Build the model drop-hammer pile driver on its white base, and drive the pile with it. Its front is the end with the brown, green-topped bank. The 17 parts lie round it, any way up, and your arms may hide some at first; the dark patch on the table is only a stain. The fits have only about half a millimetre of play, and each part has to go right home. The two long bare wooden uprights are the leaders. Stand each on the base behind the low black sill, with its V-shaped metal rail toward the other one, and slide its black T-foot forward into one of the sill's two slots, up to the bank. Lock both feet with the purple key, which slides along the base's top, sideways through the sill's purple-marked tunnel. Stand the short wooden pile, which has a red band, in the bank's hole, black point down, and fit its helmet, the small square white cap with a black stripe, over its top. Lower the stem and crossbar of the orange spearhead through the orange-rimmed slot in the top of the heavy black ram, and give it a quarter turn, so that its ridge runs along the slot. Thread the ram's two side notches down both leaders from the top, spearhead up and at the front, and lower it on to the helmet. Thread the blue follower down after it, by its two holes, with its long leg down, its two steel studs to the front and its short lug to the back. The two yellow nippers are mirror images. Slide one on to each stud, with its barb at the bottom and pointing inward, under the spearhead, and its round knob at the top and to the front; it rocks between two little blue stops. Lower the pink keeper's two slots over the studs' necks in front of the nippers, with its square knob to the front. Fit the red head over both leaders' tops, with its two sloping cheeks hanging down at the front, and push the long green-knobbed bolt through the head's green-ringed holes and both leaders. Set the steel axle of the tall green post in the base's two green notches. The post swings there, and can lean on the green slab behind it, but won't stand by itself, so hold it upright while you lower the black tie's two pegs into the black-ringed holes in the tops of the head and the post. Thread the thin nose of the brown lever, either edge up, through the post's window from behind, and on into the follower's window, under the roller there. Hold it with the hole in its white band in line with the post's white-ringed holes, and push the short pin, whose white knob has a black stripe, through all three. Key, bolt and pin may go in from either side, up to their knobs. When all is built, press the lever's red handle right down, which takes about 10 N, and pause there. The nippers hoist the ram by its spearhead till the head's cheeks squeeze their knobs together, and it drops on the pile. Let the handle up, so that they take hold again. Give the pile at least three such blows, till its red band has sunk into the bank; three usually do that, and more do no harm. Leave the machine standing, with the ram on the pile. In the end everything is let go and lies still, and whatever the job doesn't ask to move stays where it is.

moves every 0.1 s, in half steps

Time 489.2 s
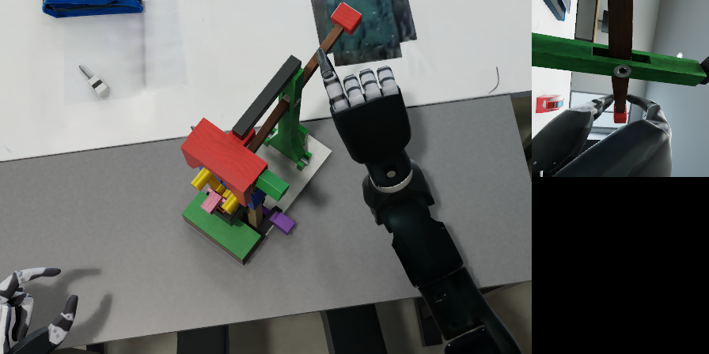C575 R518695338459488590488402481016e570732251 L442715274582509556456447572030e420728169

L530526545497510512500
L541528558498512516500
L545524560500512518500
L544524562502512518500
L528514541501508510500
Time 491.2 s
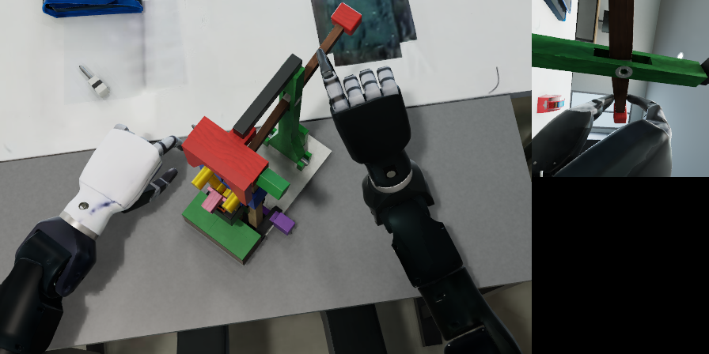C575 R518696338459488590488402482016e570732250 L472738320558574535540437567030e416722228

L511520535503514536500e482448565
L499524534502512540500
L495520534504512541500
L491520531504512539500
L487518531504512539500e493446554
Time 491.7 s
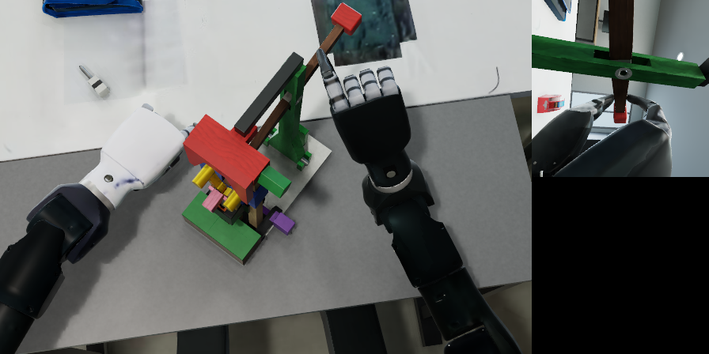C575 R518696338459488590488402482016e570732250 L472746326534588532565453560030e414713241

L479514534504510539500e489440553
L468508537506508541500
L460500542508508541500
L460500540506508539500
L454496540506506541500e498440544
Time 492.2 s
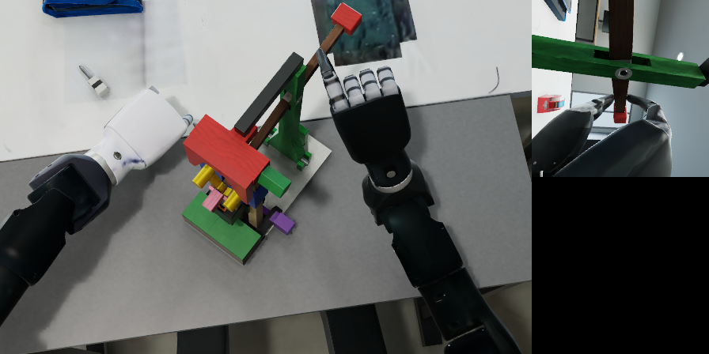C575 R518696338459488590488402482016e570732250 L464749334506594534582476552031e414702251

L452490540506504541500e498436544
L444480545508504541500
L439474549510502541500
L438472544508502539500
L446474537507502533500e505446529
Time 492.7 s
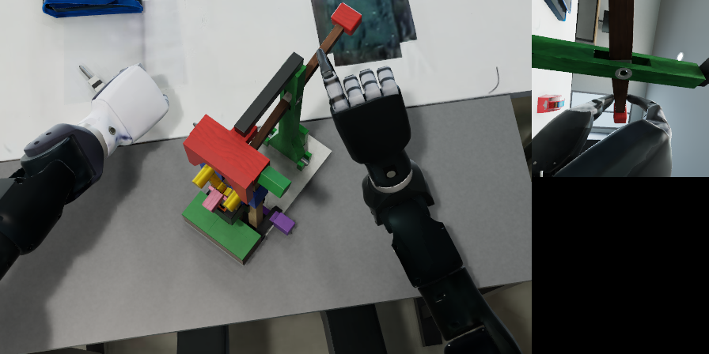C575 R518696338459488590488402482016e570732250 L453747342479590539587499549031e415692258

L459478530506500525500e504450524
L463484529506500521500
L468490525505500515500
L470496521503500512500
L478498518503502512500
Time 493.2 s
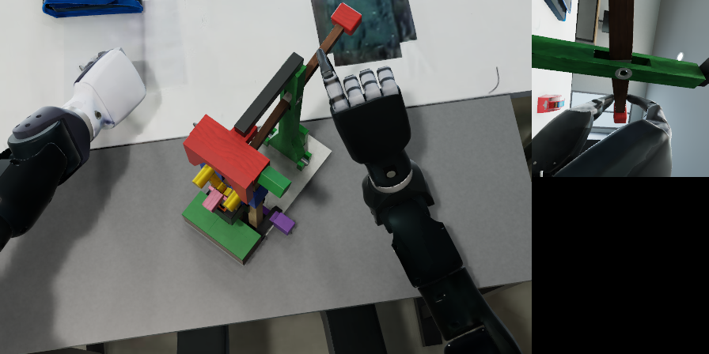C575 R518696338459488590488402482016e570732250 L442745349464583542586512550031e416685262

L491498509501502506500e509480513
L497504506e507482511
L493506509
L491508509
L493512505
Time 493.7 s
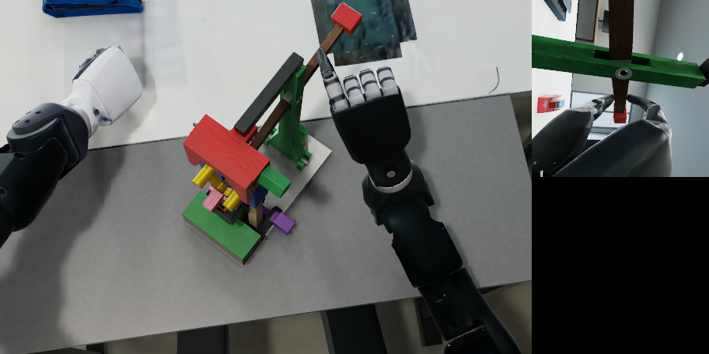C575 R518696338459488590488402482016e570732250 L441746350462582543586514549031e418683264

L493514505500500502500
L496512504
L498508502
L498506500e504492504
L498504498e502490504
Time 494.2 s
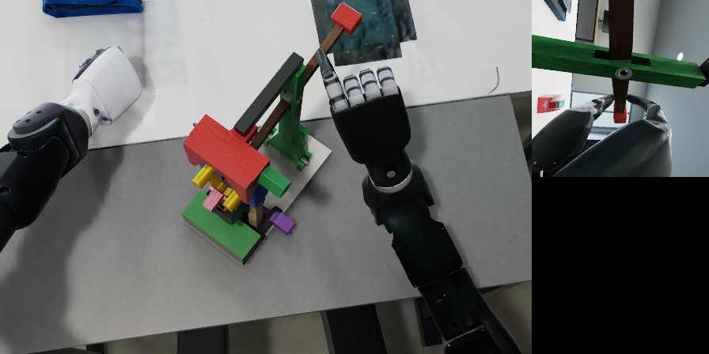C575 R518696338459488590488402482016e570732250 L440749350462582542586515549031e419683265

hold
L500494504
L498496504
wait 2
L498504504
L497510506
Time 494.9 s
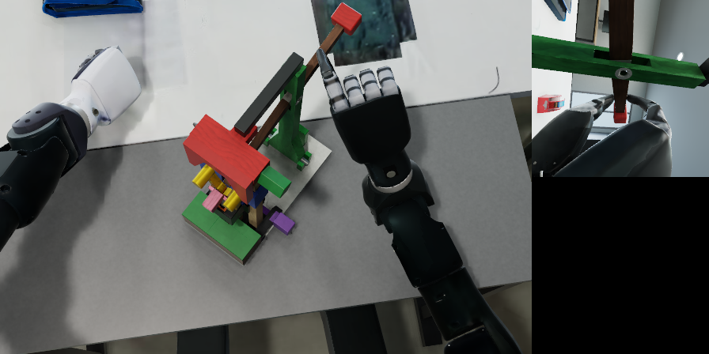C575 R518696338459488590488402482016e570732250 L440749351462582543586514549031e420683265

L498514504
L498516500
L496518502
L496520500
L498516496
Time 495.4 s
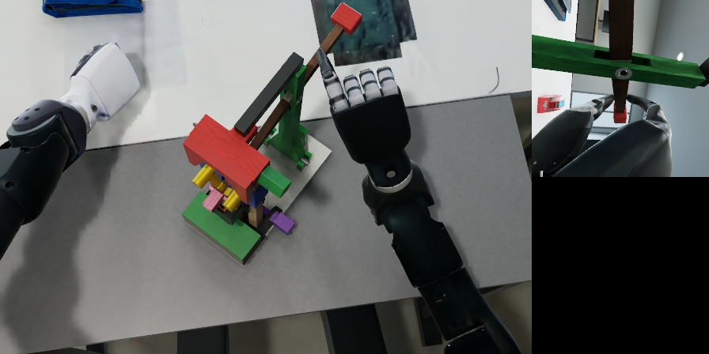C575 R518696338459488590488402482016e570732250 L439750353462582544586513550031e422684266

L501512494
L499508494
L498508496
L498508496
L498506496
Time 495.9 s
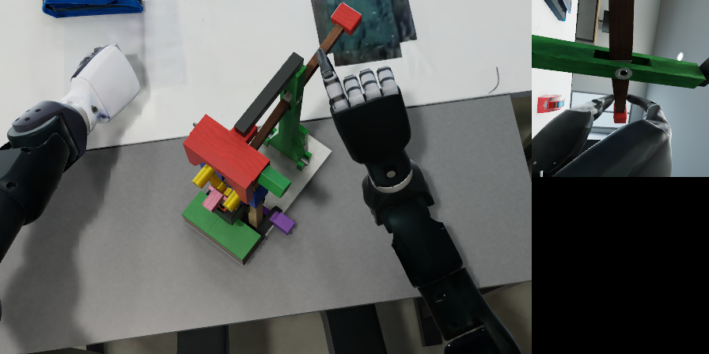C575 R518696338459488590488402482016e570732250 L439751353462582543586514550031e422685266

L500504498
hold
hold
hold
L500500500502500500468
L500500500502500500468
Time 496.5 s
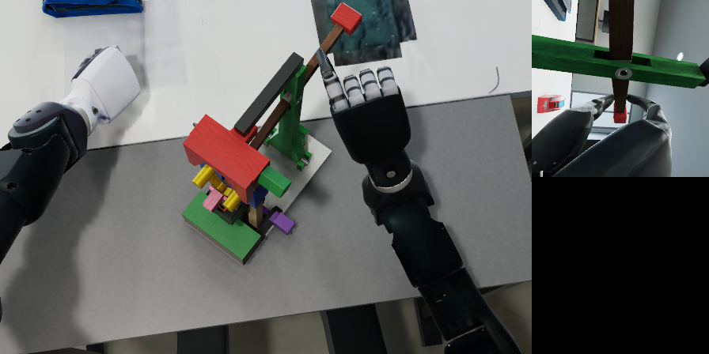C575 R518696338459488590488402482016e570732250 L439751353462582543586514550015e422685266

L498500500502498500489
L498500500500498500489
L500500500500500500489
hold
L500476502
L500452502500498498490
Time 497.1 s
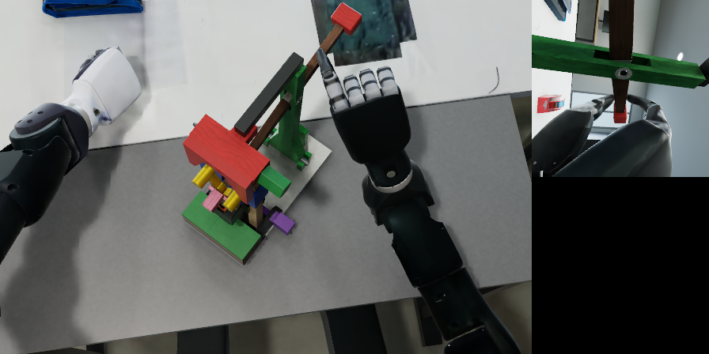C575 R518696338459488590488402482016e570732250 L440751352461582543586515549015e422684266

L503438510501488490490
L502428524502476482490
L508446525500472476490
L510462523498472474490
L508478519496472474490e515490511
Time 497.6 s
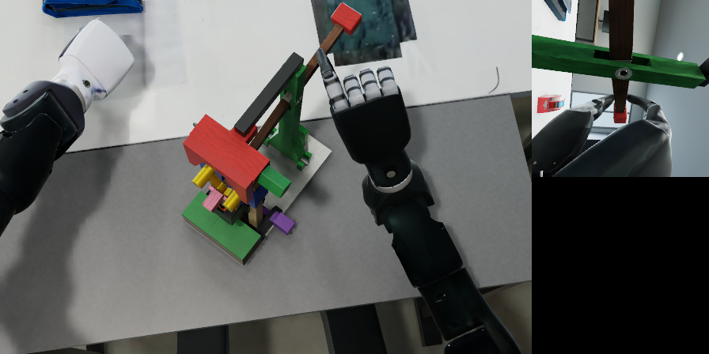C575 R518696338459488590488402482016e570732250 L440740355469589533575502566015e420680267

L510486517496472474490e517494512
L513488515494472477490
L513492511492472475490
L517490510492474473490
L518492506491474471490
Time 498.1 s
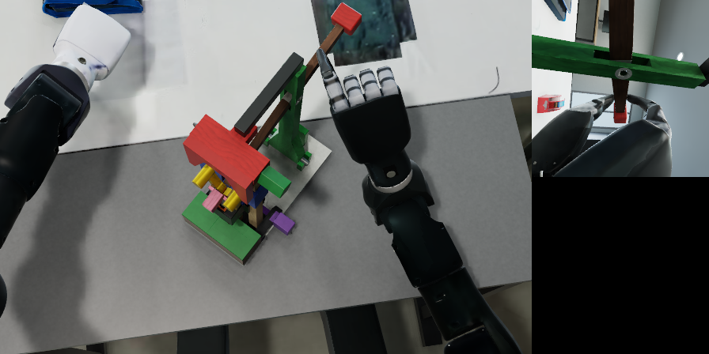C575 R518696338459488590488402482016e570732250 L443739357483596520556493582015e424681269

L520496504489476471490
L522498502489476471490
L526498500489476471490
L528498499487478471490
L531502495485480470490
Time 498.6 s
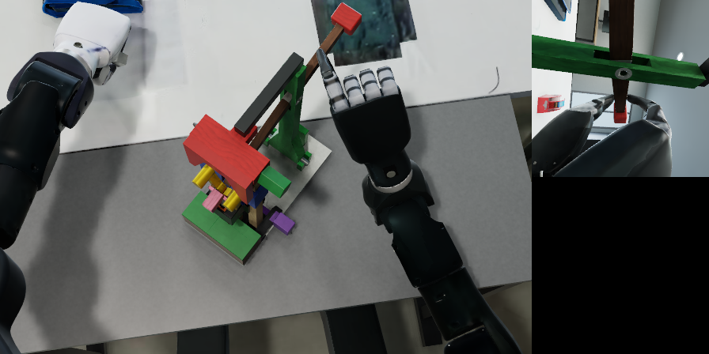C575 R518696338459488590488402482016e570732250 L448738357505600508536491593015e428682270

L531500495485480468490
L535500493485482468490
L535498493485482468490
L539498492483484468490
L541496492483484468490
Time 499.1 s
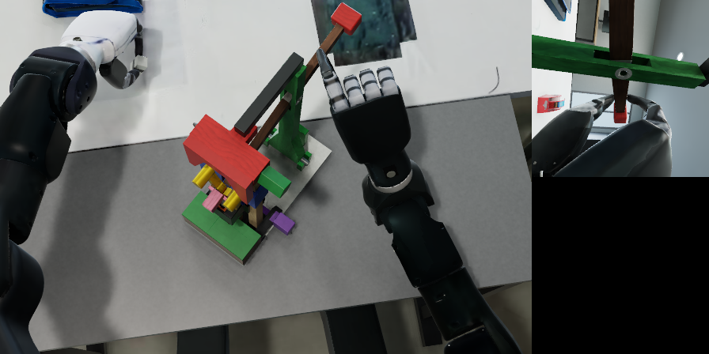C575 R518696338459488590488402482016e570732250 L456738355528596497522496598015e431683271

L543496490483484466490
L545494490483486466490
L541496488481488466490
L542494486481488466490
L542492486481488468490
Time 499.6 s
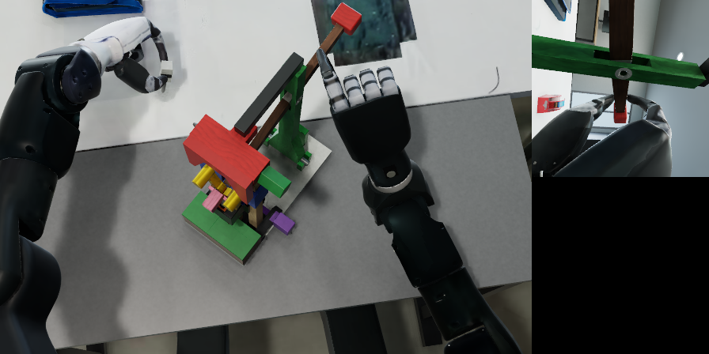C575 R518696338459488590488402482016e570732250 L466736351557581487510509599015e435685272

L540492484479490468490
L542490486479492466490
L540490486481490466490
L542484486481492466490
L540484484481492466490
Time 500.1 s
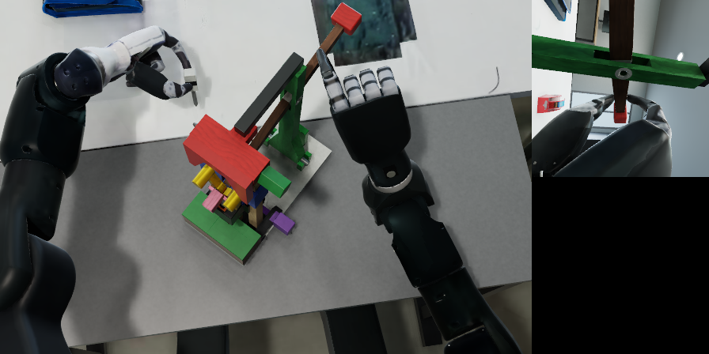C575 R518696338459488590488402482016e570732250 L476734347578559480507524597015e438687272

L539480488481492464490
L538478485481494464490
L535474487483496464490
L535472489483496464490
L533470491483494464490
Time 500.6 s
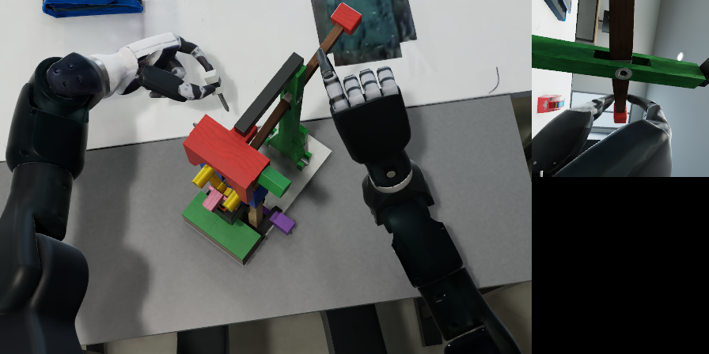C575 R518696338459488590488402482016e570732250 L484728344593529477512536593015e441689272

L533466491483494462490
L529464491485496462490
L525464492485498462490
L523460494485498462490e520500504
L520456498487496463490
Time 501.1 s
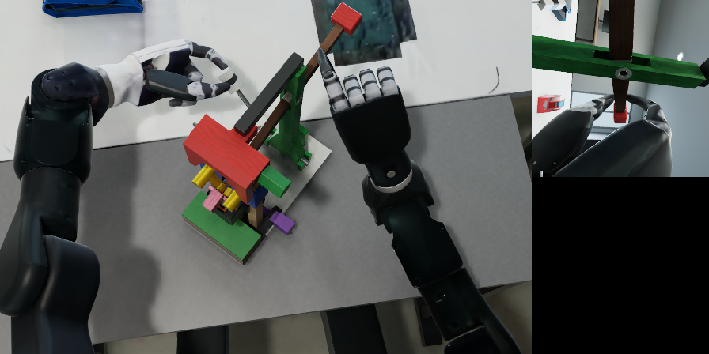C575 R518696338459488590488402482016e570732250 L489720342598496478521543588015e444691272

L518450498490496459490
L515452495490498459490
L508456497490498461490
L506456499490498461490
L502454498492498461490
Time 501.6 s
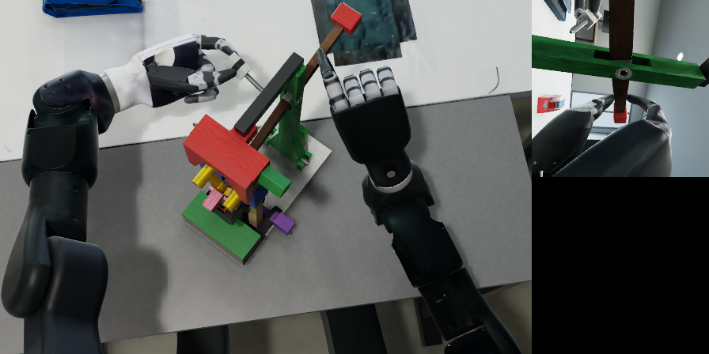C575 R518696338459488590488402482016e570732250 L492708341591462481534540585015e446693272

L502452500494498461490
L498454498495496463490
L497460494493496465490e484542476
L499482488496498478490
L505502486499500494490
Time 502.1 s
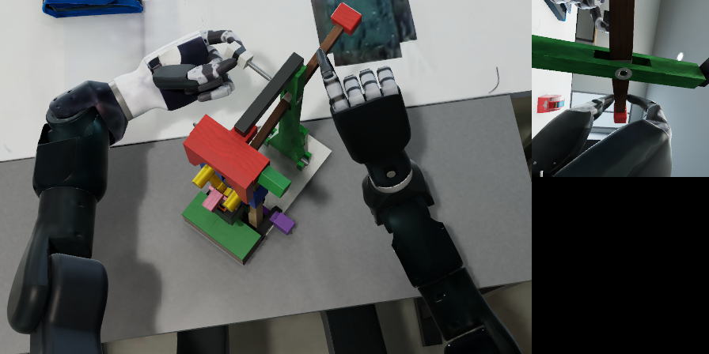C575 R518696338459488590488402482016e570732250 L493699340578440485542534584015e445700269

L509502489
L509496489
L507496491
L503498494
Le488498499
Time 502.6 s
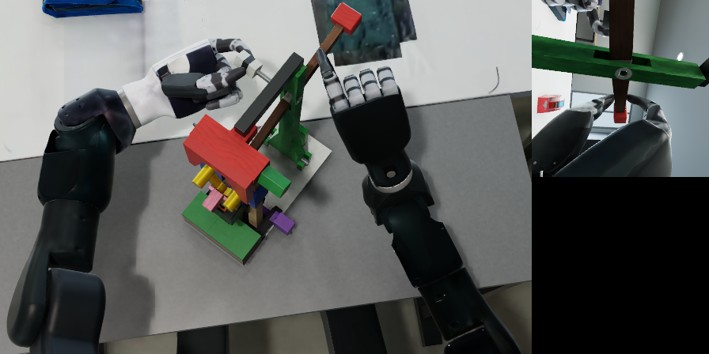C575 R518696338459488590488402482016e570732250 L495699338577439485543533584015e444704266

L498496502e488494501
hold
L498496502
L498494502
L500494502
hold
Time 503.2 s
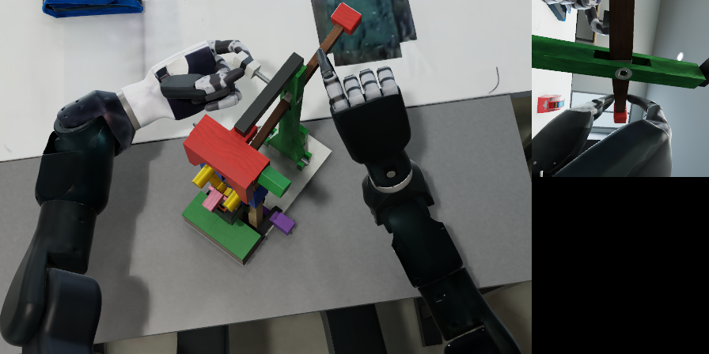C575 R518696338459488590488402482016e570732250 L495700338578439485543534584015e443704266

hold
hold
hold
hold
L502500498498500498490
hold
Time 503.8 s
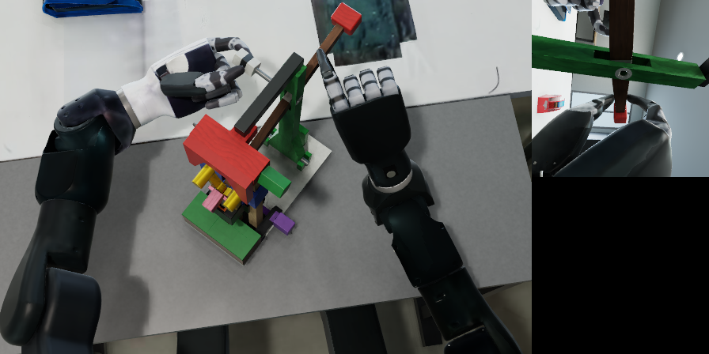C575 R518696338459488590488402482016e570732250 L495698338577439485543533584015e442704266

L502502498498498500490
L502504500496496500490
L502502496
L502502496e483504492
L504500496e480500494
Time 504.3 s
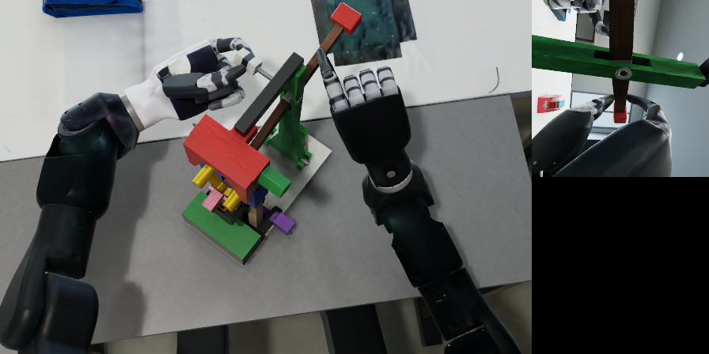C575 R518696338459488590488402482016e570732250 L495698338576436487542534584015e441705264

L509508495
L500500500500500500490
L500500500500500500490
hold
hold
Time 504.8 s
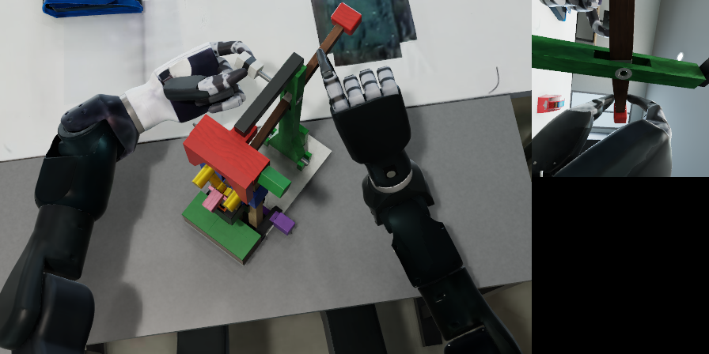C575 R518696338459488590488402482016e570732250 L496699337577437487542534584015e440705264

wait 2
L504500498
L506500497
L509500495
L507502495
L509502493500498500490e482500494
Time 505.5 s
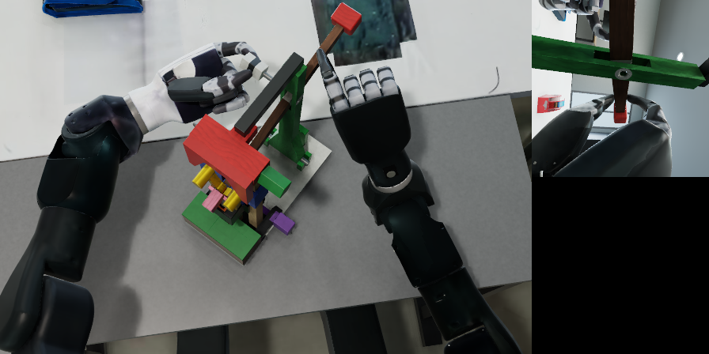C575 R518696338459488590488402482016e570732250 L497698337577438488541534584015e440705264

L509502493e480498494
L500500500500500500490
L500500500
hold
hold
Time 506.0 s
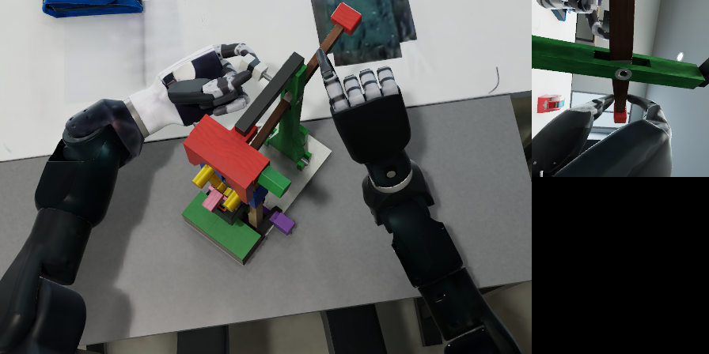C575 R518696338459488590488402482016e570732251 L497699336577437489541534585015e437705263

hold
L500498502
L498498502
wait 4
R502498502
R504494504502500496490
R504496504
R502496502
R500498502
hold
hold
L502500498
L506502497
L507502495
L507500495
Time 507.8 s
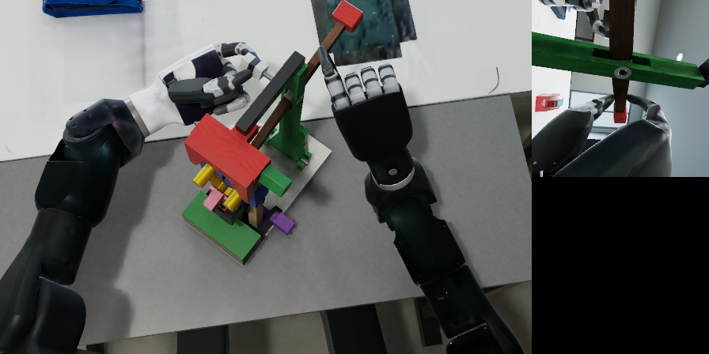C575 R518695339459488590487403481016e570732251 L497698336577437489540534585015e437705263

L509500493e486494499
L509500493e484492500
L511504491
L511500493
L509500495
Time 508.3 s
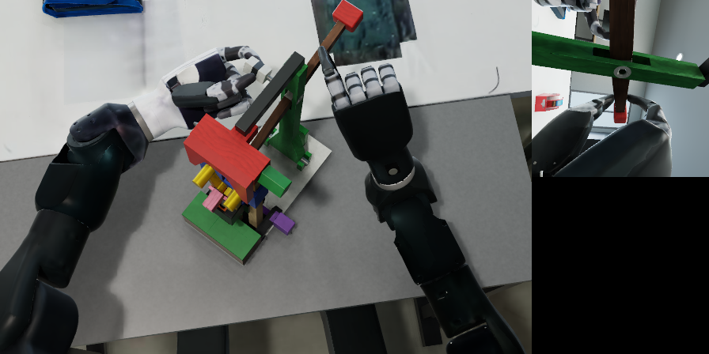C575 R518695339459488590487403481016e570732251 L498699335577437489540535585015e435704263

L507500495
L507500495
L504500496
L504500496
L504500496
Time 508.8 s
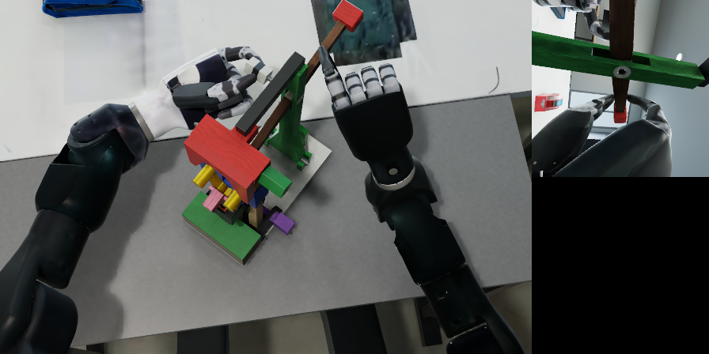C575 R518695339459487590487403481016e570732251 L498699335577437489540534585015e435704263

L504500496
L504500498
hold
hold
L500500500
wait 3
L496500500
L492500497
L494500499
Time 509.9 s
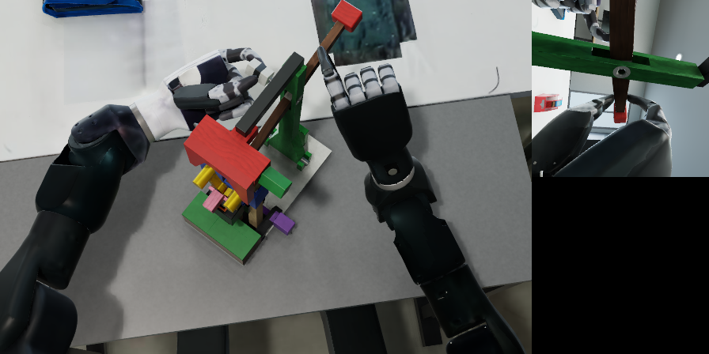C575 R518695338459487590487403480016e570732251 L499699335577437489540534585015e435705262

L494498501
L494498501
L494500501
L494498501
L494498501
L496500502
hold
L502500498
L509500495
L509498493
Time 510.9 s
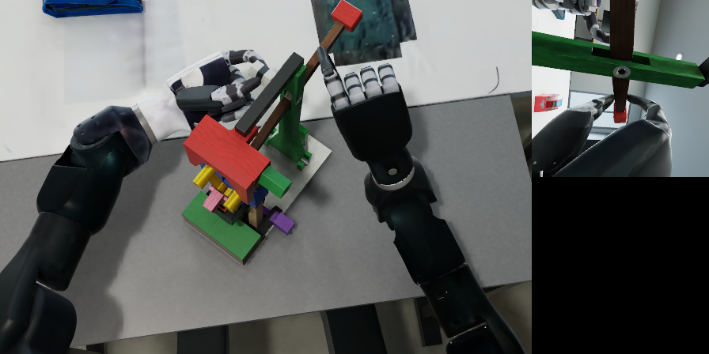C575 R518695338459487590487403481016e570732251 L500699334577437489540535585015e435705262

L509498491
L511498491
L511498491e490490501
L511500491e488488503
L513500487
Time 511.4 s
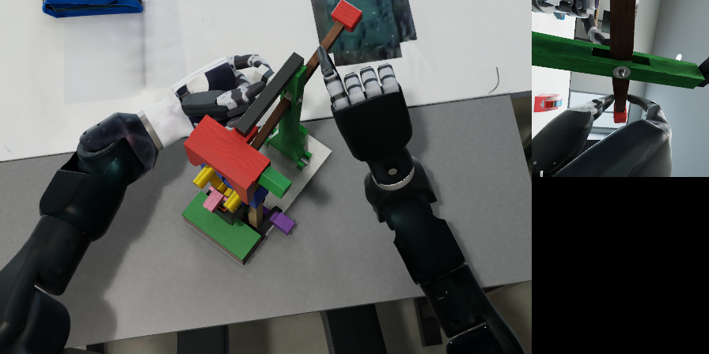C575 R518695338459487590487403480016e570732251 L501699333577436490540535585015e433705261

L513500489
L511500489
L515498487
L500500500500500500490
L500500500
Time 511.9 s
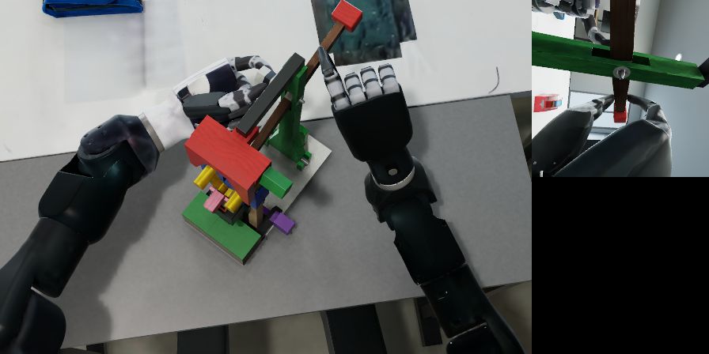C575 R518695338459487590487403480016e570732251 L502699332577437491539536585015e432705261

hold
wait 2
L507502495
L511502491
L515500489
L500500500500500500490
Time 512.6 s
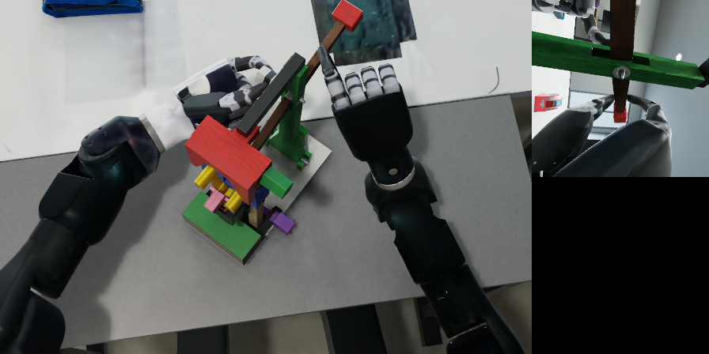C575 R518695338459487590487403480016e570732251 L502699332577437492538536585015e432705261

hold
hold
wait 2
L504500500
L504500504
L504500504
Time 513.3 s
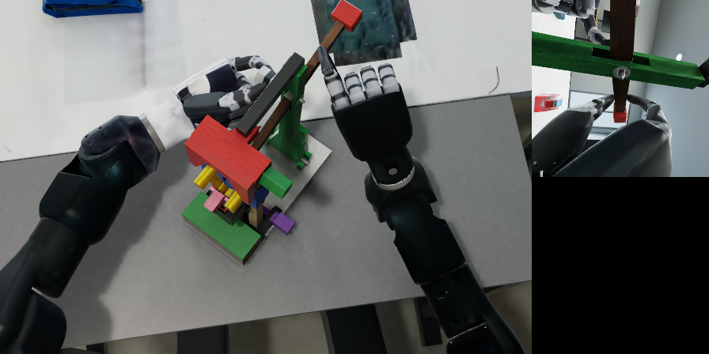C575 R518695339459488590487403481016e570732251 L502699332577437492539536585015e432705261

hold
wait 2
L506500497
L509500493
L513500489
L515500485
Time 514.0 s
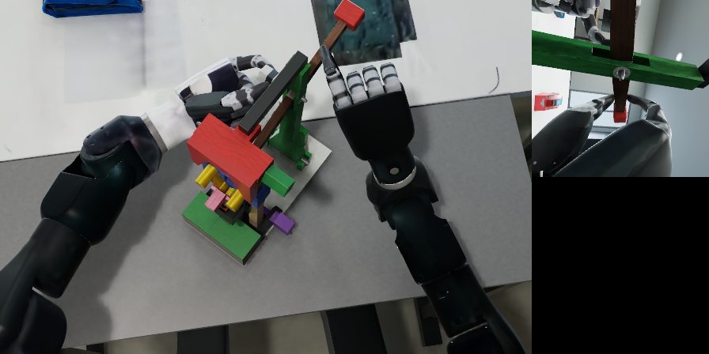C575 R519695339459487590487403481016e571732251 L502699333577437493537536586015e432705261

L515498485
L500500500500500500490
L500500500
hold
hold
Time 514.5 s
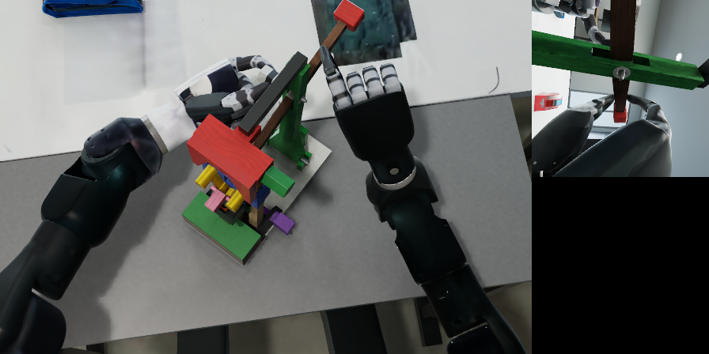C575 R519695339459487590487403481016e571732251 L502699332577437493537536586015e432705260

L498500498
L496500496
L496500498
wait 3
R502498502
R506494505
R506494505
R506496503
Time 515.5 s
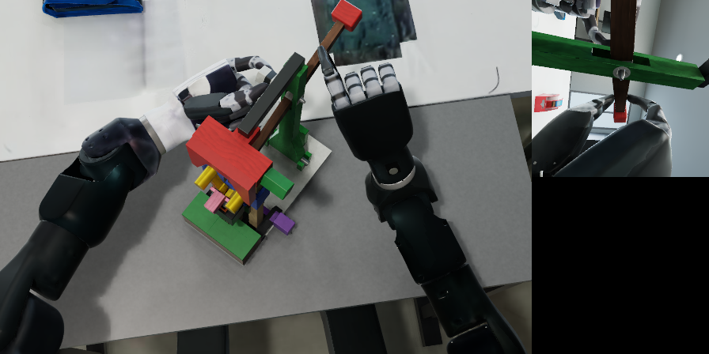C575 R518695339458488590487403481016e571732251 L502699332578437493537536586015e431705260

R506496503
R506496503
R506496503
R504496502
R504496502
R504496502
R504496502
R504496500
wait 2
L502500500
L504498502
L502496502
L502496502
L500498500
L498498498e489486505
Le487486505
L498502496
L500504496
L500504498
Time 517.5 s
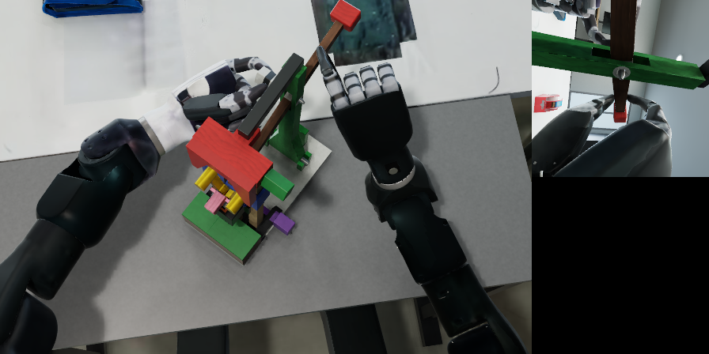C575 R518695338458488590487403481016e571732251 L502699332578437494536536586015e430704261

L502504500
L502504500
L504504502
L504502502
L504500502e499486508
L504500502e497484508
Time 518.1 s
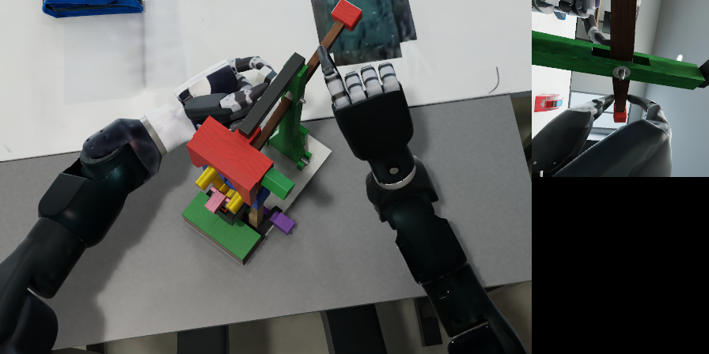C575 R518695339458488590487403481016e571732251 L502699332577437494537536586015e430703261

L504500500
L502498500
L498498500
L496500498
L498500498
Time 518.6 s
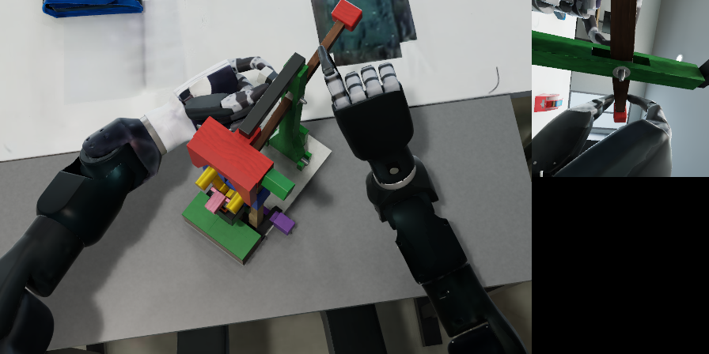C575 R518695339458488590487403481016e571732251 L502698332578438493537536586015e429702262

L500502500
hold
hold
hold
hold
L500500500
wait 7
R498504500500500502490
R496506500
R498506500
hold
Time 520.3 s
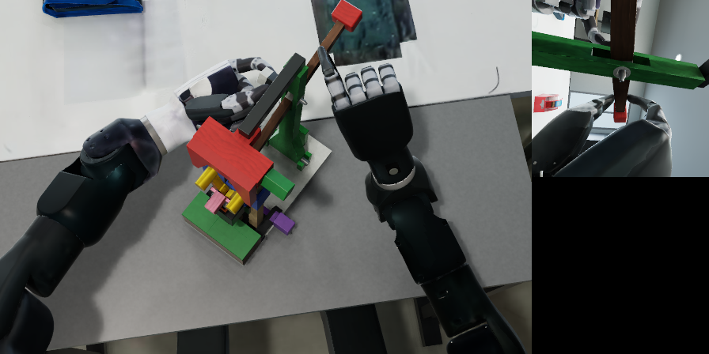C575 R518695338458487590487403480016e570732251 L502699332578438493537536586015e429702262

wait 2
L502502498500502500490
L504502498498504500490
L506502497498506500490
L508502497498506502490
L508502497500506502490
L509502495500506502490
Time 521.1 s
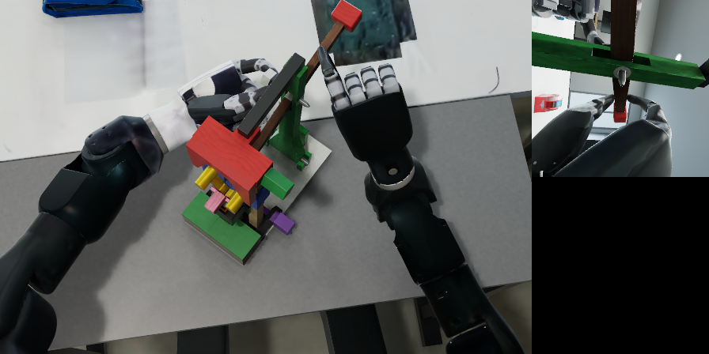C575 R518695338459487590487403480016e570732251 L503699331578438491539537584015e430701262

L507500495
L506500497e501490506
L506500497
L507502495
L505500494
